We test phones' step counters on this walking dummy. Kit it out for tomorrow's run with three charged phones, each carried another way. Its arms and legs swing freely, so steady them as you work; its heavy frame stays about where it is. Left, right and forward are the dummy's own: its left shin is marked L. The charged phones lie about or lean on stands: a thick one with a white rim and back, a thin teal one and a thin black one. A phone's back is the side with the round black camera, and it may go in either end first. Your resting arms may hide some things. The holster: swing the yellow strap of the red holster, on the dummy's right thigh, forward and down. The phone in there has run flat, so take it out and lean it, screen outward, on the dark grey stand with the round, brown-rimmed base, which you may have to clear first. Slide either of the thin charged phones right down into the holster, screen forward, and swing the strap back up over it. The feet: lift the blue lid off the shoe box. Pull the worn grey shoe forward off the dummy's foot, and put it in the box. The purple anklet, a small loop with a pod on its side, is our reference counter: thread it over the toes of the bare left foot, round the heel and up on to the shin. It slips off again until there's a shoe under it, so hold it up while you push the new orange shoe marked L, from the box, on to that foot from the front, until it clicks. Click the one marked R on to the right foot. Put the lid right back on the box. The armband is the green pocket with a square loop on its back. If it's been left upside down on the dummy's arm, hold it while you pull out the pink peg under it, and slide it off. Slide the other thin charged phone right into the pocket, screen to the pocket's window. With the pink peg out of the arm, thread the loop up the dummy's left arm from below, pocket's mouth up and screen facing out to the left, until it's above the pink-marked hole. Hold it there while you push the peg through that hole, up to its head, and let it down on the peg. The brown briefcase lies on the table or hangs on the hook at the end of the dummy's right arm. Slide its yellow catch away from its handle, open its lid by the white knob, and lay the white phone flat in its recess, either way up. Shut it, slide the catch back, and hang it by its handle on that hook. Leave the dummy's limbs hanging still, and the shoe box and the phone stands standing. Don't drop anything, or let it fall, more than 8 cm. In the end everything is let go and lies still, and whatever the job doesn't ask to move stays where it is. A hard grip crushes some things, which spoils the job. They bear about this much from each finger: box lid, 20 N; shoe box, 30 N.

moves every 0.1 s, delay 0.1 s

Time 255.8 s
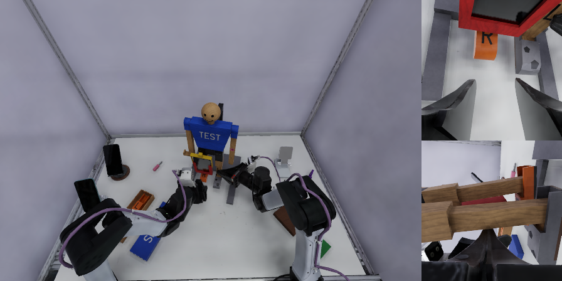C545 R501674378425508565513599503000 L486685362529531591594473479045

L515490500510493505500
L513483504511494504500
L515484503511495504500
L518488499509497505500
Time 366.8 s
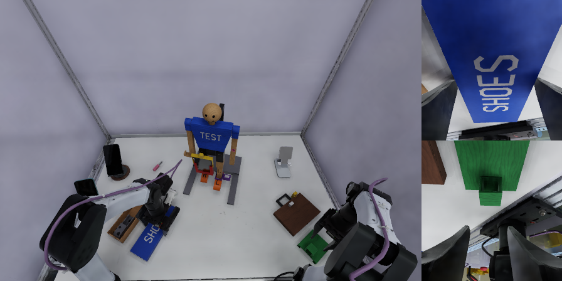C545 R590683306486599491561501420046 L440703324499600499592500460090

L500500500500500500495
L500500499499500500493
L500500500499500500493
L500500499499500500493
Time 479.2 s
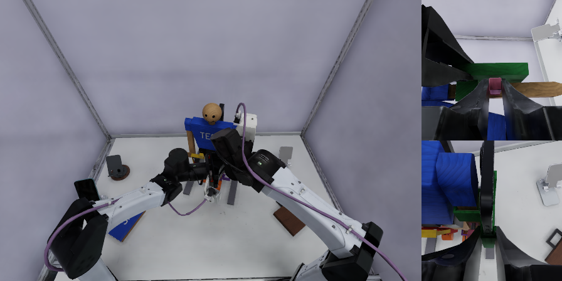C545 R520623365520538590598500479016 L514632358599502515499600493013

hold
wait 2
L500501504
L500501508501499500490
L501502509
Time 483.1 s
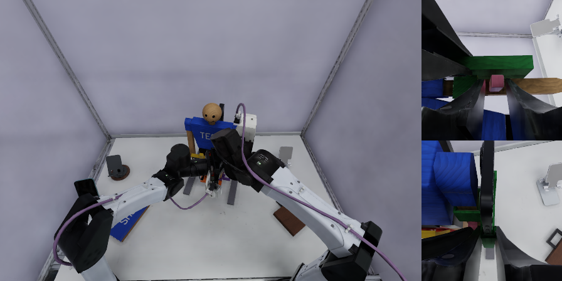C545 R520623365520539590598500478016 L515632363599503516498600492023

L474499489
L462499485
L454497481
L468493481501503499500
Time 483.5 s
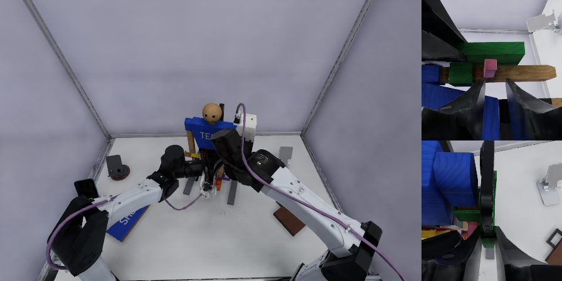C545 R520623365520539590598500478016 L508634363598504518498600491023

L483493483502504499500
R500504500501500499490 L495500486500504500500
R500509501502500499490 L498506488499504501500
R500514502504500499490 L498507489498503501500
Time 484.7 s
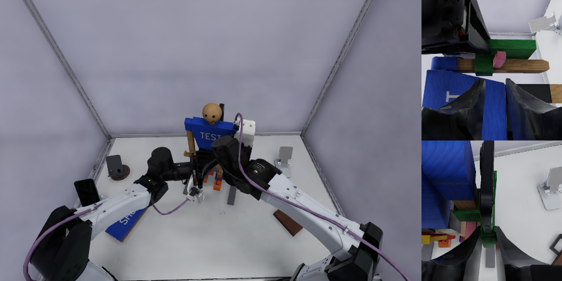C545 R520628367521533592597500478016 L502631358599502514499600493023

R500501498499499500513 L500503501
R500501498499499500512 L500502501
R499503499 L500502501
R498506500 L500502501
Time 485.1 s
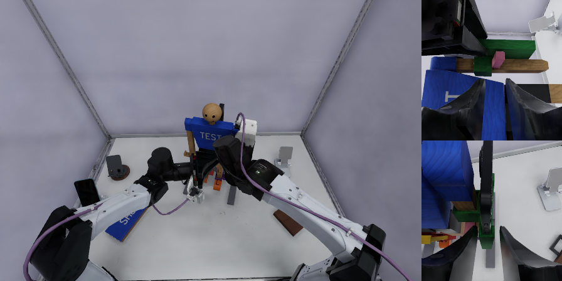C545 R521626366521532592597502478028 L502631358599502514499600493023

R498507500 L500502501
R496504491 L500502501
R494502483 L500502501
R493500478 L500502501
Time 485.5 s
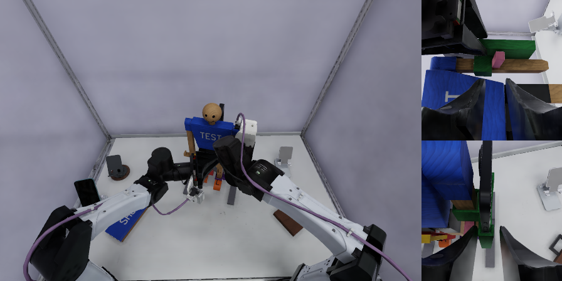C545 R520627365520533592598501479028 L502631358599502514499600493023

R498497482 L500502501
R503494485500503501500 L500502501
R505492487501504501500
R504491487502504501500
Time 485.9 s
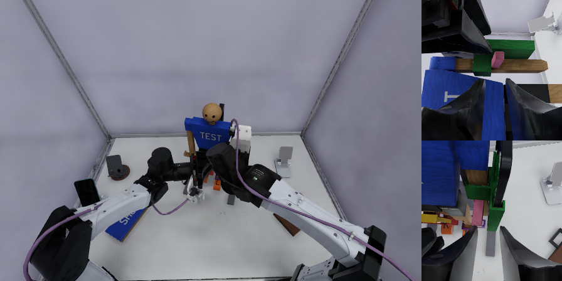C545 R517628360518535592598498482028 L502631358599502514499600492023

R503488487502504502500
R503486488503504503500
R504486489503504503500
R504486490503504503500
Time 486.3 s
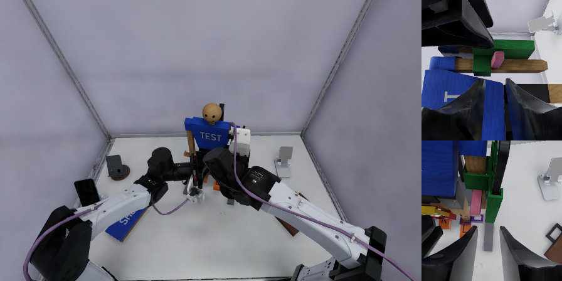C545 R517629357518536592598496482028 L502631358599502514499600492023

R504486491503503503500
R504486494503503503500
R505487497503504503500
R505487498503504503500
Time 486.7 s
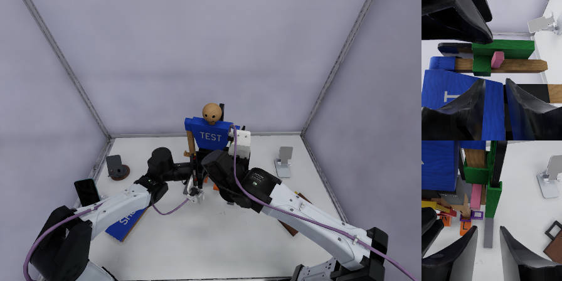C545 R517628354518536592598497482028 L502631358599502514499600492023

R504488499503504503500
R504489499503503503500
R503491500503502502500
R502495500
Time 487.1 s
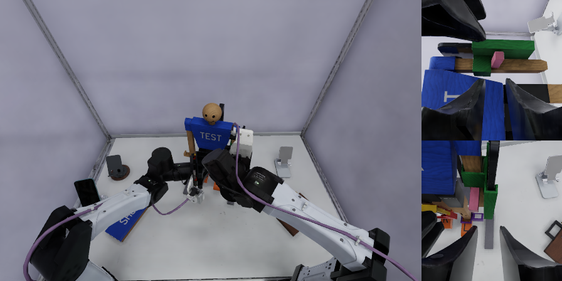C545 R517626354520535592598499480028 L502631358599502514499600492023

R501497500
R500498500
hold
hold
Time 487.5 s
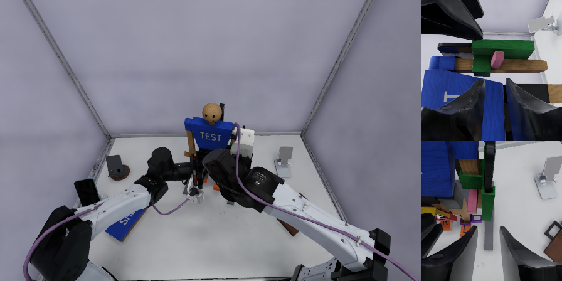C545 R518625354520534592598499479028 L502632358599503514499600492023

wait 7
R509508496498495500540 L499500501497497497517
R519516492495491499540 L497500502493493495517
R529525487493485498540 L496499502490490492512
R532529487491482498524 L495492502489488490500
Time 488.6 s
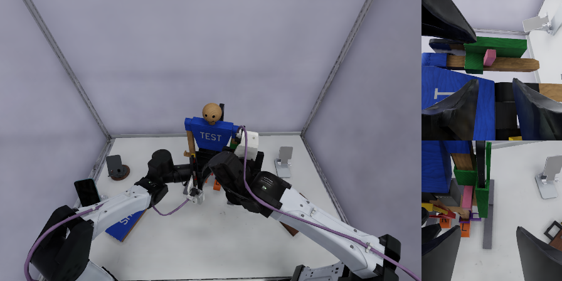C545 R522627352517534592598500482069 L501635358598503517499599486039

R523528491491482498519 L496485502492489489500
R517531491491479498507 L496479500493489487500
R514535491490477497500 L495475499493488486500
R514537491490478496500 L495473498494488486500
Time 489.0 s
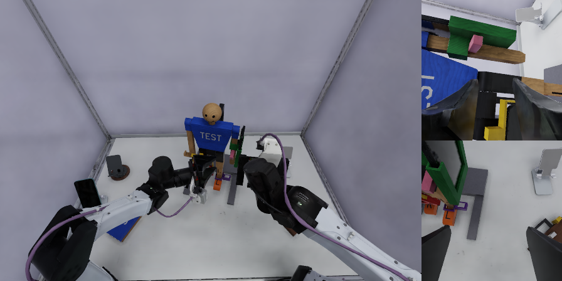C545 R534632348506539592600500493089 L499640360596502528507596472040

R515534490490477497500 L494471498494488486500
R514533489490475498500 L493470499494487485500
R512533490490476498500 L492472499495488486500
R512535488490474498500 L492474499494487486500
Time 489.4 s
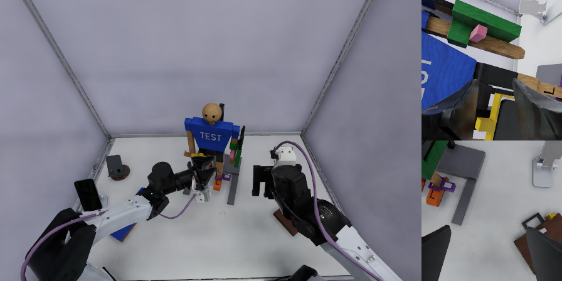C545 R545640345495546589600499506089 L498640360592498539518591462040

R510535486490472498500 L492474499493487486500
R509536486490473498500 L492473499494488486500
R508535485490472498500 L491473499492486485500
R504534484490471499500 L490474500491485484500
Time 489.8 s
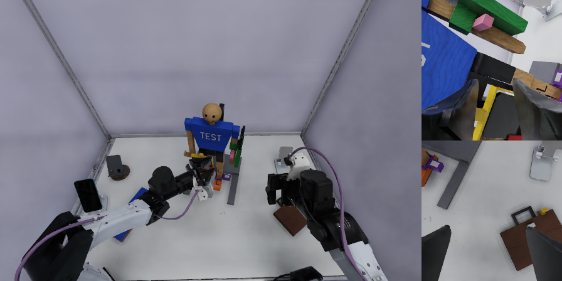C545 R555647342485551585598498519089 L497640360586497550530584455040

R498530487491475500500 L492475499494488486500
R490524489493480501500 L491476499493487485500
R484517492494484502500 L489478501491485485500
R484514494495487502500 L489479500488484483500
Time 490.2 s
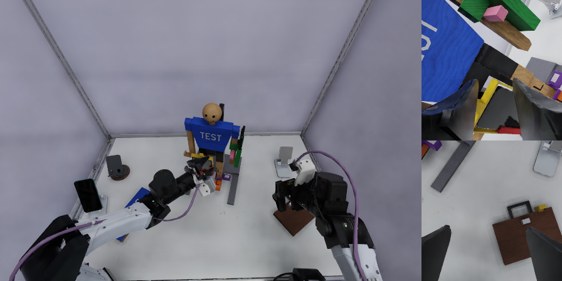C545 R559651340475555580595497531089 L495640361579495561543576451040

R488513495495491502500 L488479500486483483500
R490513496495492502500 L487481501485482483500
R491513496495493502500 L487482502484482483500
R492512497495494502500 L488480502485481482500
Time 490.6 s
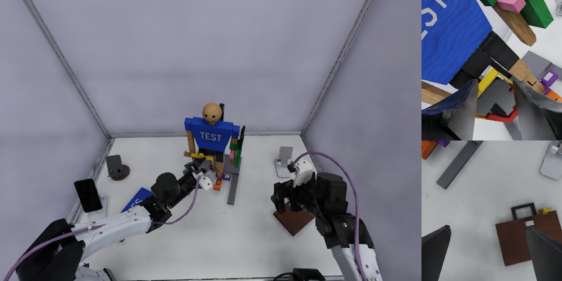C545 R557652339471556578593497537089 L493641361568498574559562448040

R494511498496496502500 L488477503485481482500
R496506498498498501500 L488472503486481481500
R499502499 L488470503486481480500
L488471503487481480500
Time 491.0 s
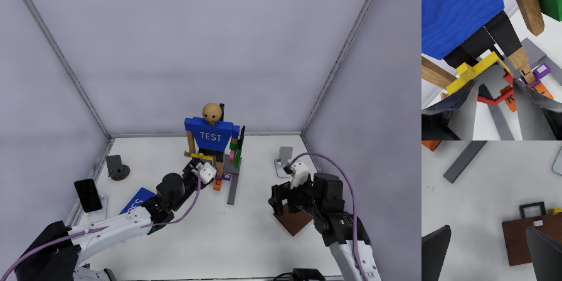C545 R555655338466558574591500541089 L490644361554506584574545450040

R501498501 L489473502486481481500
R501498501 L489476501486482482500
R501498501 L489477501485482482500
R501498501 L488479501485482482500
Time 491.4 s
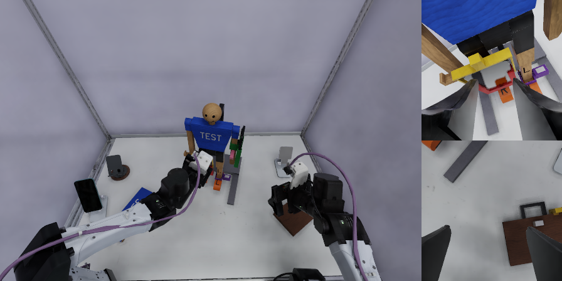C545 R555655338466558574591501541089 L488642362539514591587527458040

R501498501 L488481500484482482500
R501498501 L490483499486483484500
R502498501 L492487499487485486500
R501498501 L495489499492489490500
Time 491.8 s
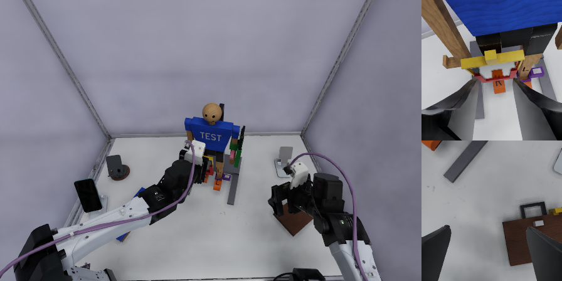C545 R555655338466558574591501541089 L484640363526524593595508471040

L498491499496493494500
L500491499499496496500
R501498501 L502487500501498497500
R501498501 L503483500503499497500
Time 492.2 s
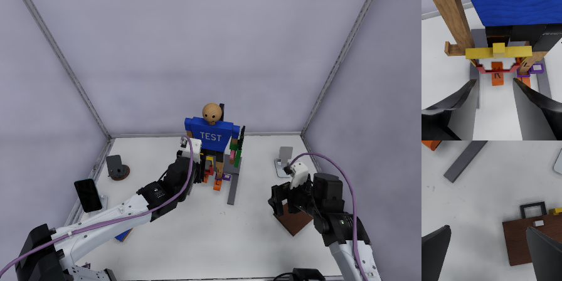C545 R555655338466559574591500541089 L483642362521530593597502478040

L504481501503499497500
R501498501 L504482501504499497500
L503486501503500498500
L501495500
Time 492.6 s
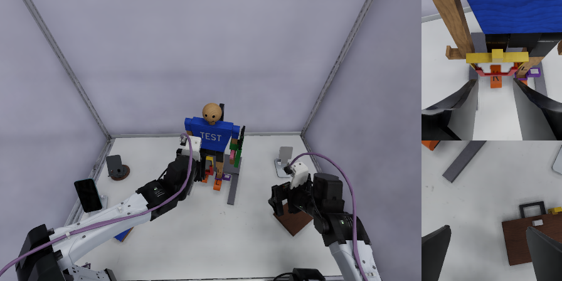C545 R556655338467559574591500541089 L484639362520528594598500479040

L500498500
L500498500
L500498501
L500498500
L500498500
L500498500
L500498500
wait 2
